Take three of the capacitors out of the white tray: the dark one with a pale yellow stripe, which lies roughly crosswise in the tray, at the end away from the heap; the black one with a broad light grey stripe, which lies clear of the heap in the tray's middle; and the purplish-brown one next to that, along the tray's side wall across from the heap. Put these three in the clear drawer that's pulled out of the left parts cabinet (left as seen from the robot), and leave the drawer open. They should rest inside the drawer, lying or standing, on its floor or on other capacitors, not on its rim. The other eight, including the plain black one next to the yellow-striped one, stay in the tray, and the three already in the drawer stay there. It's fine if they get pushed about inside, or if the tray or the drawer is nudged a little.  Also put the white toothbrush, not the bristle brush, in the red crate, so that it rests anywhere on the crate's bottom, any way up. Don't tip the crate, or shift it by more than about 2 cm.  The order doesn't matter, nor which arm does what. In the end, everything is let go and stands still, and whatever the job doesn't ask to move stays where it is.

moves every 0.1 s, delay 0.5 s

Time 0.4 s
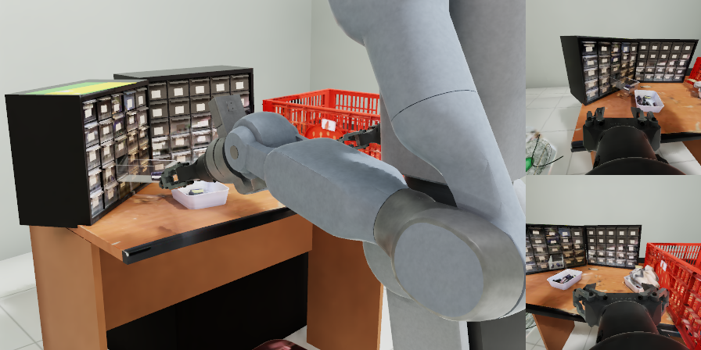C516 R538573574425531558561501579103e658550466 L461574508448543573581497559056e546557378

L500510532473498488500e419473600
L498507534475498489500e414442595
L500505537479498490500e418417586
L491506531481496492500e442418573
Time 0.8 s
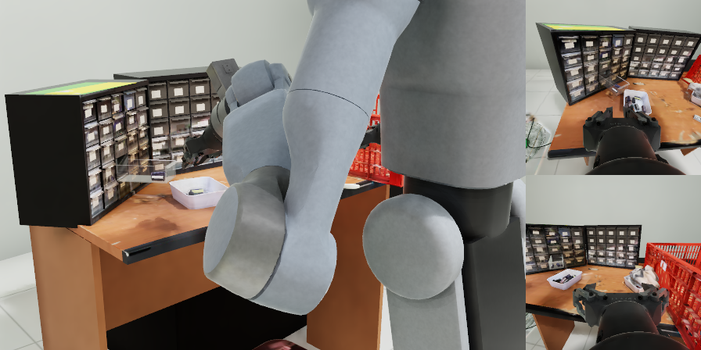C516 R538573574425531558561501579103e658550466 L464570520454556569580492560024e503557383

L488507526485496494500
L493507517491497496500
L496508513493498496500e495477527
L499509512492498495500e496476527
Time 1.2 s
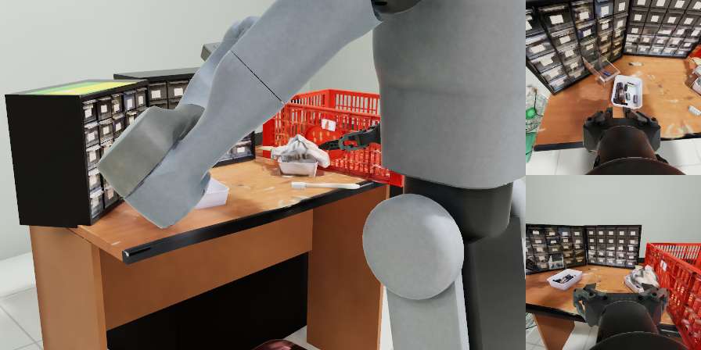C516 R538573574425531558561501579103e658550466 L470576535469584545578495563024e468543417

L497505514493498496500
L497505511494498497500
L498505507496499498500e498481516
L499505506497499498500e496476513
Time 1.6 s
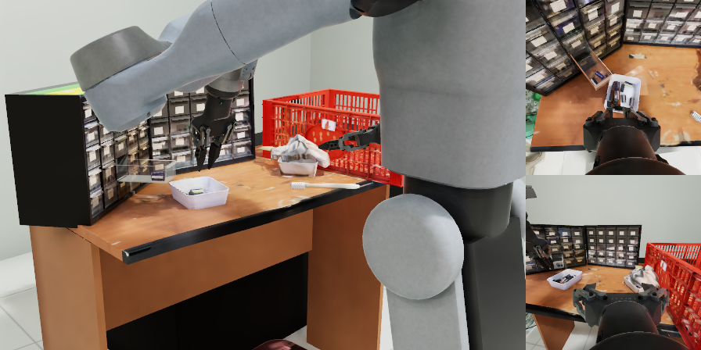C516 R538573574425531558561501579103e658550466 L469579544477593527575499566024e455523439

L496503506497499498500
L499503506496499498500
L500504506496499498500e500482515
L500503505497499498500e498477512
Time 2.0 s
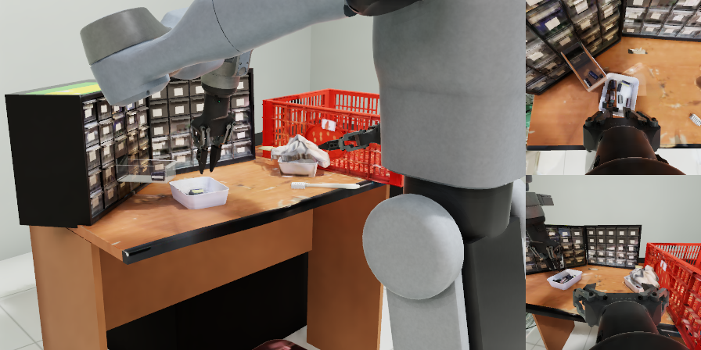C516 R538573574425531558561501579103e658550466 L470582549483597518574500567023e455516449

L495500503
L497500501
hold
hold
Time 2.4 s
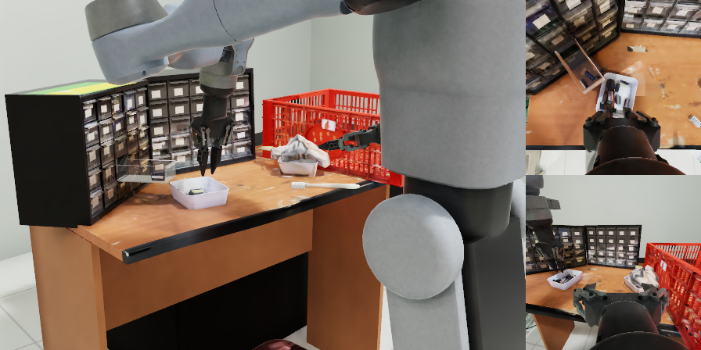C516 R538573574425531558561501579103e658550466 L470583552486598513573501568023e455510454

hold
L498512504
L495521507
L496519502e501494504
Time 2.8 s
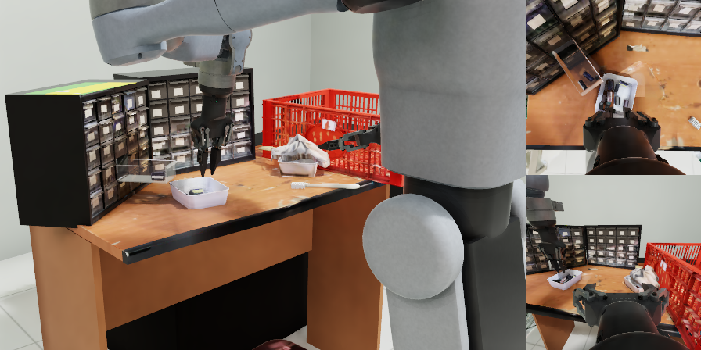C516 R538573574425531558561501579103e658550466 L469584552487599511573502569023e454505457

L497516501e499490504
L495512503
L497514502
L498511501
L499509500e500495502
L499508500e499493502
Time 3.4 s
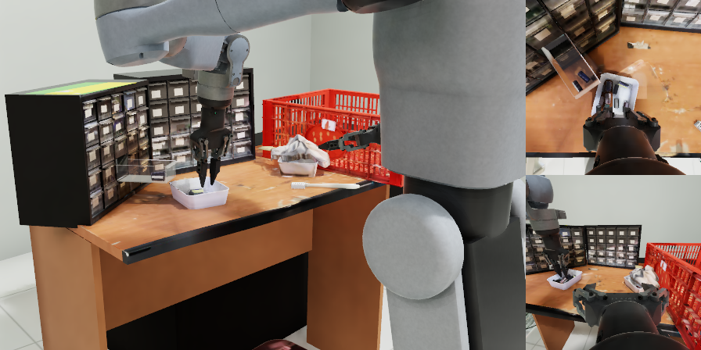C516 R538573574425531558561501579103e658550466 L468590554488599511573501569023e455506458

L498507501
L499507501
L499508501
L499508500
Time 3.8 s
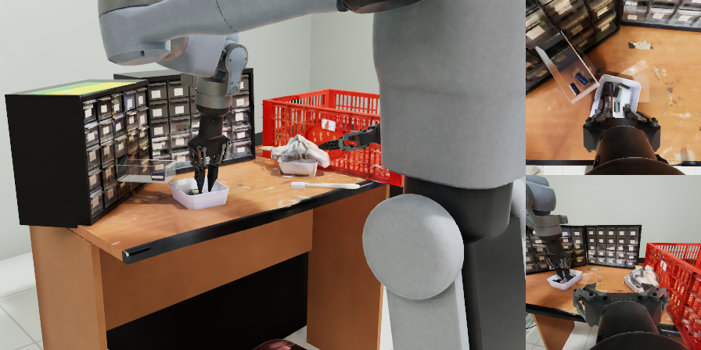C516 R538573574425531558561501579103e658550466 L467595555487599511573501569023e456505460

L500505500500500500477
L500503499500500500477
L501502499500500500487
L501501499500500500487
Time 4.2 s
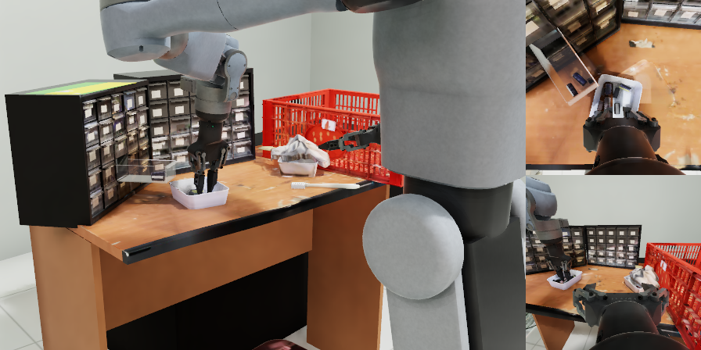C516 R538573574425531558561501579103e658550466 L467597556487599512573501569023e456504460

L500501499500500500487
hold
hold
hold
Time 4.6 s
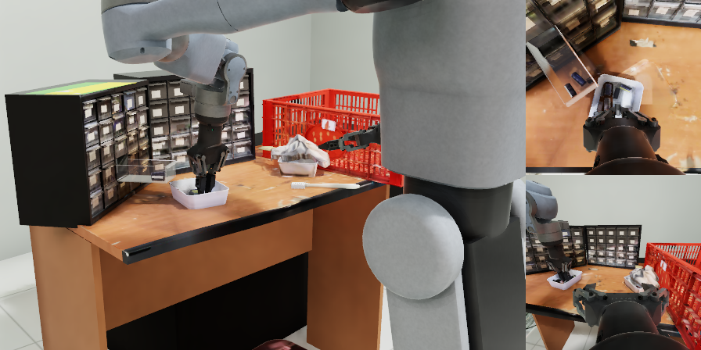C516 R538573574425531558561501579103e658550466 L467599556487598512573501569014e456504460

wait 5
L502490498
L503479497
L503463500501502501490
L503453501501505502490
L501455502499511505490
L498459503498515508490
L494466503497516508490e500461507
L491470502497516508490e500458506
L481476502497516509490
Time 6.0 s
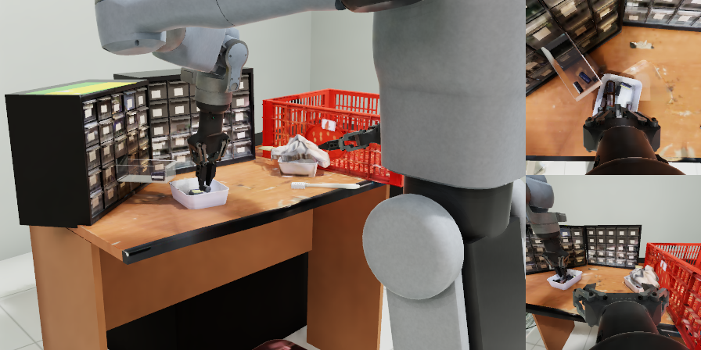C516 R538573574425531558561501579103e658550466 L467590554487598511573503568014e454500459

L478484501497516508490
L467489499497515510490
L457490499497515511490
L457495497496515510490
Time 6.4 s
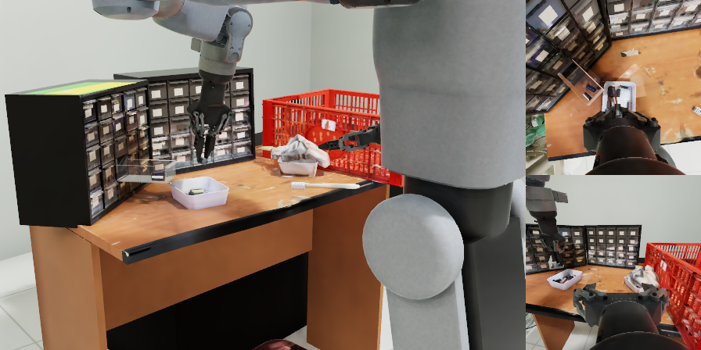C516 R538573574425531558561501579103e658550466 L466575554479597510585513551014e454486461

L458495498496515510490
L461497499497514510490
L465500499497514509490
L472506500497512506490e503501504
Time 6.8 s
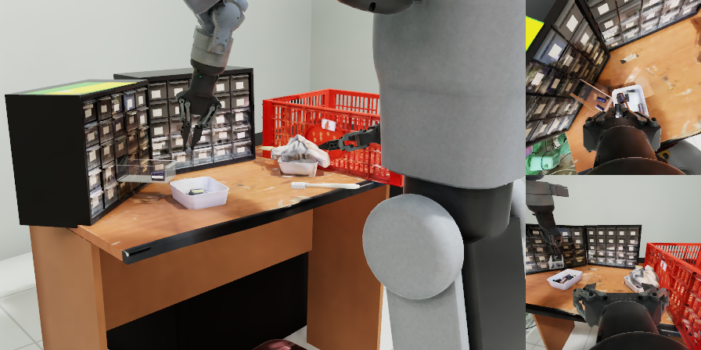C516 R538573574425531558561501579103e658550466 L457571554472595513593523529014e462458466

L476511500497508504490e504503508
L482513503499504502490
L488514504
L491512504
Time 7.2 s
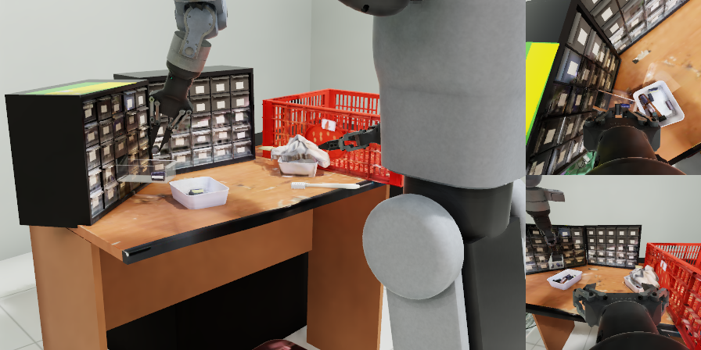C516 R538573574425531558561501579103e658550466 L443571554463592515593536509014e470446471

L493509503
L495506504e505503508
L497506504e506502508
L497504503
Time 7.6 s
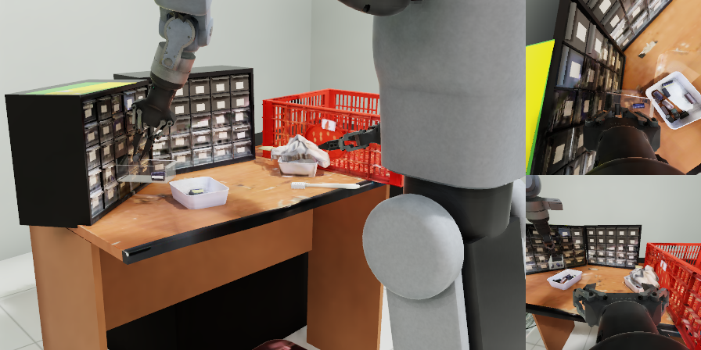C516 R538573574425531558561501579103e658550466 L433576554460590517591541496014e470449473

L497505502
L497505503
L497505503
L498502503
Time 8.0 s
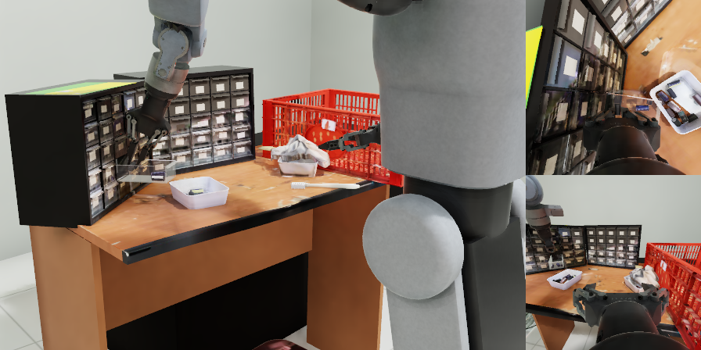C516 R538573574425531558561501579103e658550466 L430581554460590517591541496014e470453475

L500499503
L500498503
L500498502
L501498502
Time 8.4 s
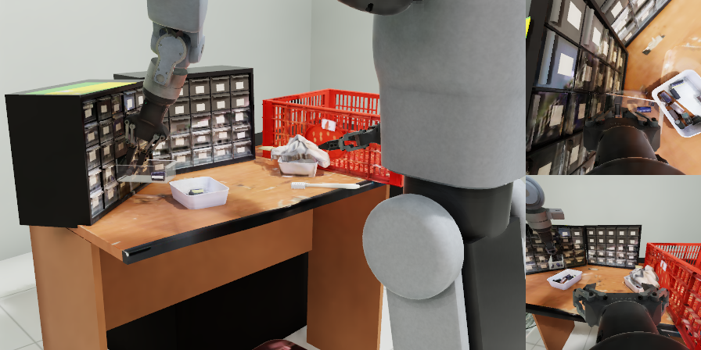C516 R538573574425531558561501579103e658550466 L429583555460590517591541496014e470454476

L501499502
L501499502
L501498501
L500498502
L500498502
L500497502
L501498502
L501498502
L501498502
L501498502
L501498502
L500498501
L499498501
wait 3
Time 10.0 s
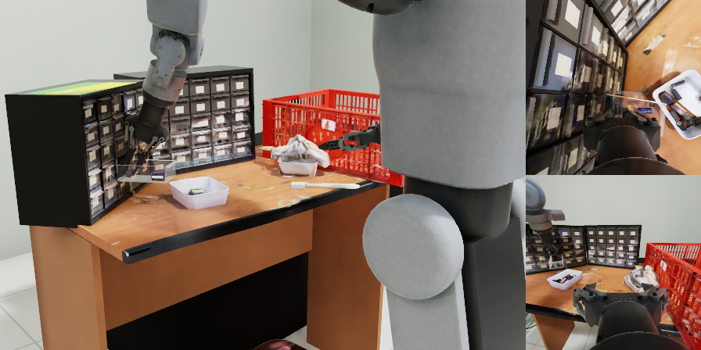C516 R538573574425531558561501579103e658550466 L429584555460590517591541496014e470455477

L500500500500500501514
L500500500500500501508
L501500500500500500505
hold
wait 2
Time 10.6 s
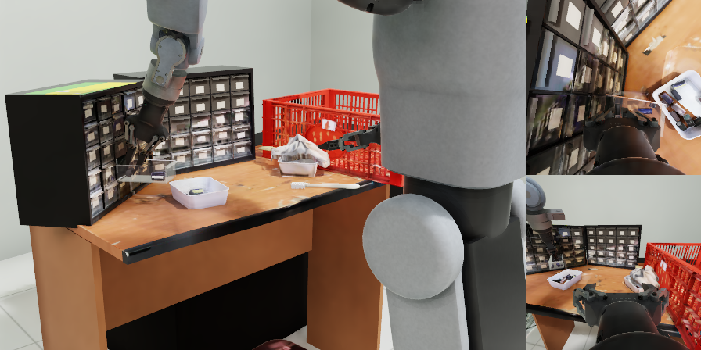C516 R538573574425531558561501579103e658550466 L428584555459590517591542496015e470455477

L506489498
L511478495
L523469498501499499500
L536469501502497497500
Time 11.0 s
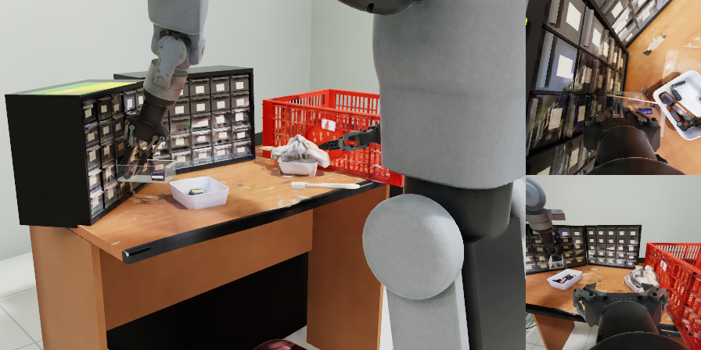C516 R538573574425531558561501579103e658550466 L428584555459590517591542496022e471454476

L541482507503496496516
L538495510503495496516
L537502511503495496511
L523501509503498497500e497504500
L523502508503497497500e494507499
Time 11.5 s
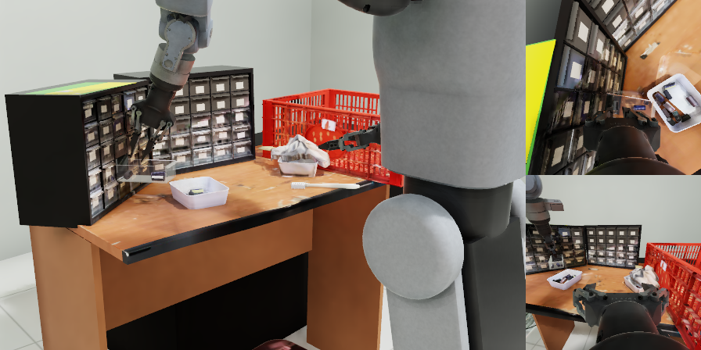C516 R538573574425531558561501579103e658550466 L435574555460590517591541499022e472448474

L528505508503494496500
L539506512504495495500
L523503507503497497500e493511500
L514514504502497497500e484521497
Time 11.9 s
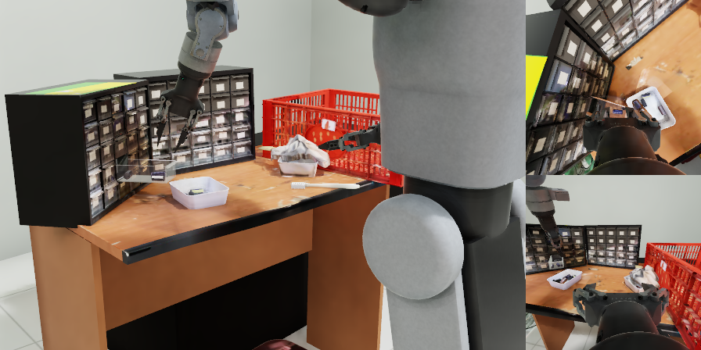C516 R538573574425531558561501579103e658550466 L449571559463591519593536507037e475444475

L511523502503495496500
L514525502503495495500
L510518502503496496500e487524498
L506513502502497498500e485524495
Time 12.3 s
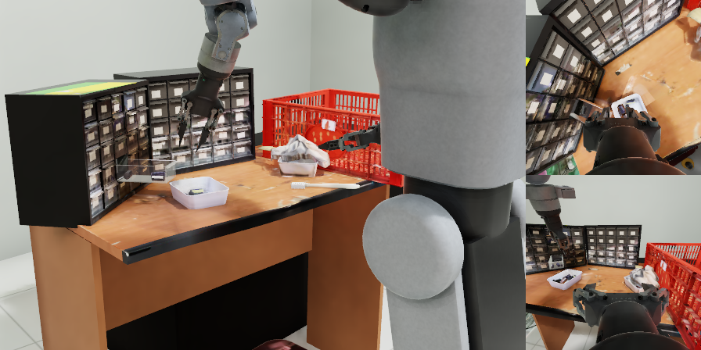C516 R538573574425531558561501579103e658550466 L460572563466592521594531516037e475447476

L504512501501498498500
L503510502501498498500
L500508501
L500508500501499499500e491515495
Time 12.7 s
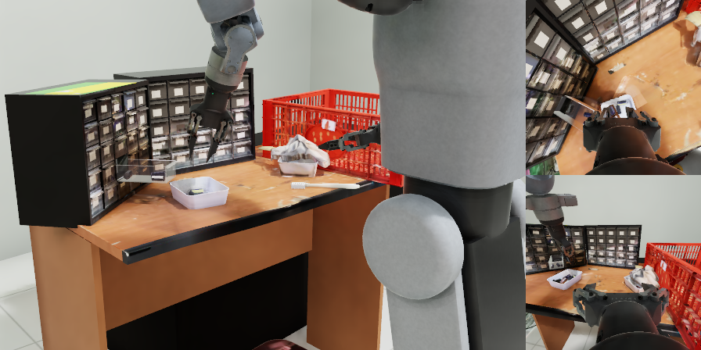C516 R538573574425531558561501579103e658550466 L464579564469592523594525523037e470455476

L500508500501499499500e490517494
L501510498501498498500
L502508500
L500504500
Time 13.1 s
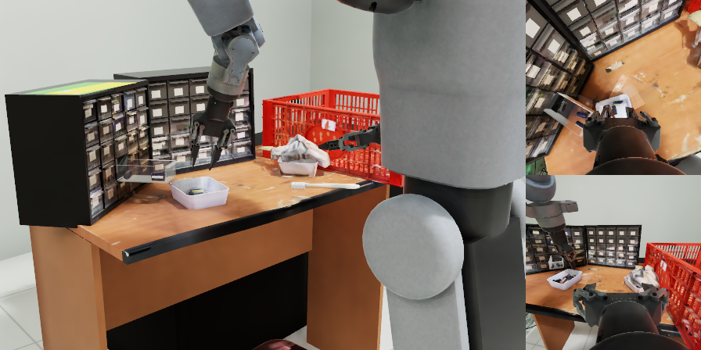C516 R538573574425531558561501579103e658550466 L465584564471593524594523526037e467461475

hold
hold
hold
hold
